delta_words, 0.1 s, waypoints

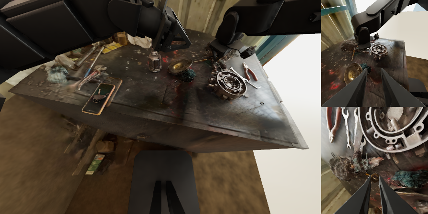R 269 250 414, 22 94 26, -79 33 -52, 19. L 70 128 296, 90 42 15, 13 8 -99, 33. Base. Camera 352, 0 86 50, 100 0 0

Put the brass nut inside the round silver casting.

R right 6 up 5 near 10 tipaway 2 cw 7 tipleft 4 close 19 L left 1 down 1 near 1 tipaway 0 open 1 B500500500
